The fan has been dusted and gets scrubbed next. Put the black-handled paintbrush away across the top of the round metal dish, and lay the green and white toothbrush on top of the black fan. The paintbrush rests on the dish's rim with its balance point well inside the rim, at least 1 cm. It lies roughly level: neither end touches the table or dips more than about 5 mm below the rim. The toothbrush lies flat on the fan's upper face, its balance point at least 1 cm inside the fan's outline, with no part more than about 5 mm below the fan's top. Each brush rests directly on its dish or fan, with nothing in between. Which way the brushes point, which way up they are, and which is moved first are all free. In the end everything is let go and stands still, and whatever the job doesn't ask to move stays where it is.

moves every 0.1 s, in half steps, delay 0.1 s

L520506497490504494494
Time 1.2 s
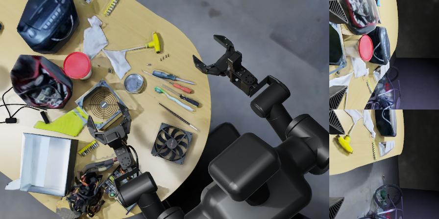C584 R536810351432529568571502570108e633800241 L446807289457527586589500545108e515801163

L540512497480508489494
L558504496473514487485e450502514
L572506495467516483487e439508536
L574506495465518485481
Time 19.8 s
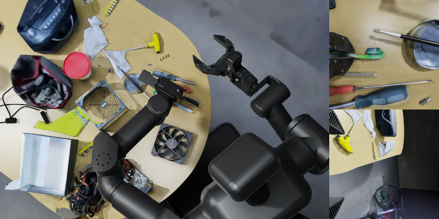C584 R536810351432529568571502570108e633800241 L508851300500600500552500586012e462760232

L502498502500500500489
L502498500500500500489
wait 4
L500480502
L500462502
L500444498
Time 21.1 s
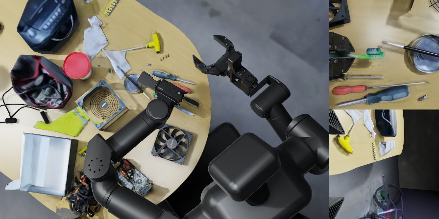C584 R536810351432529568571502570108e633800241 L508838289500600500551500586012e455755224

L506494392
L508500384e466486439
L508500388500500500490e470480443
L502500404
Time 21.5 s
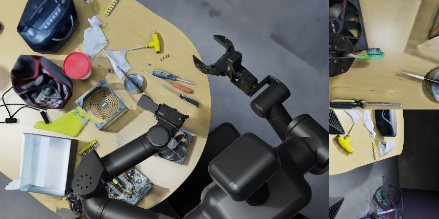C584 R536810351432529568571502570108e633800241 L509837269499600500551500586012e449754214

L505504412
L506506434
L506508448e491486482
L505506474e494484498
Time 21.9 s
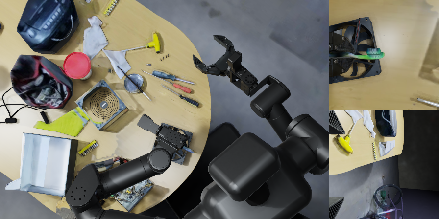C584 R536810351432529568571502570108e633800241 L510838255500600500551500586012e446753206

L498500492
hold
hold
hold
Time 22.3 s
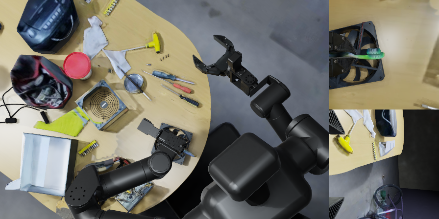C584 R536810351432529568571502570108e633800241 L509838254499600500551500586012e446752206

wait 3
L502510502
L502518504
L502524502
L500524500
L502520498e503492514
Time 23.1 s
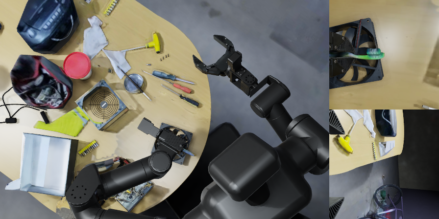C584 R536810351432529568571502570108e633800241 L510843254500600500551500586012e446752207

L502514500e501490516
L496506502
L498506502
L500504502500498500514
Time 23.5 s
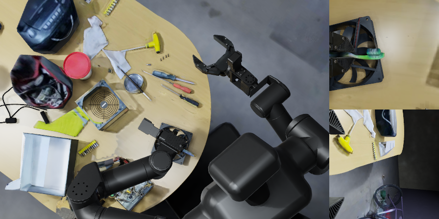C584 R536810351432529568571502570108e633800241 L510844254499600500551500586012e446752208

L500502502500498500514
L500502500500500500511
L500500500500500500505
hold
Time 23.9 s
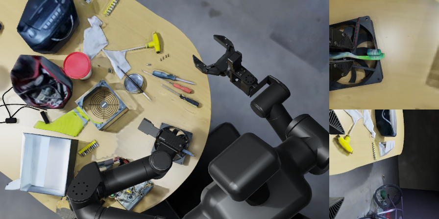C584 R536810351432529568571502570108e633800241 L510844254499600500551500586024e446752208

hold
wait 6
L500482500
L502464500
L506444494500500500506
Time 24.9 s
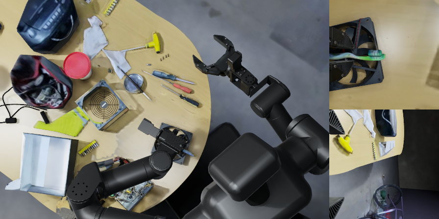C584 R536810351432529568571502570108e633800241 L510841254499600500551501586025e446750207

L507432486502500500506
L511430474502500498516
L515432465502500498514e490458496
L515442467500502500517e492456506
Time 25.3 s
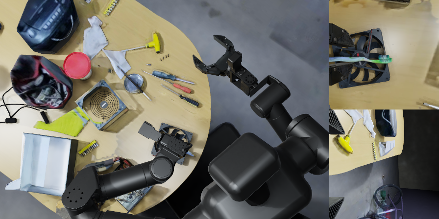C584 R536810351432529568571502570108e633800241 L512828248500600500550500587039e444746206

L511452472502504502511
L507476484500502500507
L502494494
hold
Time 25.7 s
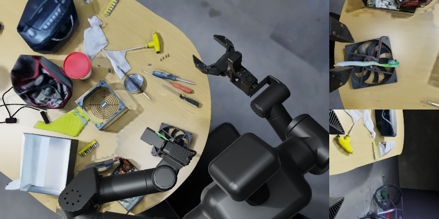C584 R536810351432529568571502570108e633800241 L513822245500600500551500586050e444741206

hold
hold
hold
hold
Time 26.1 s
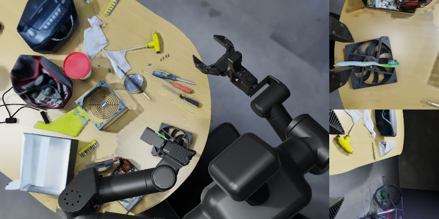C584 R536810351432529568571502570108e633800241 L513822245500600500551500586050e444741206

hold
hold
hold
hold
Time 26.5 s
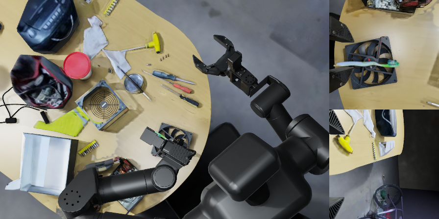C584 R536810351432529568571502570108e633800241 L513822245500600500551500586050e444741206

hold
hold
hold
hold
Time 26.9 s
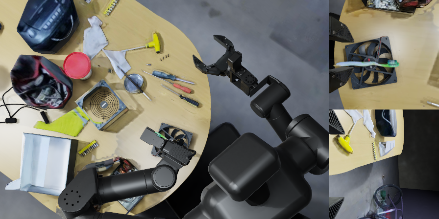C584 R536810351432529568571502570108e633800241 L513822245500600500551500586050e443741206

done
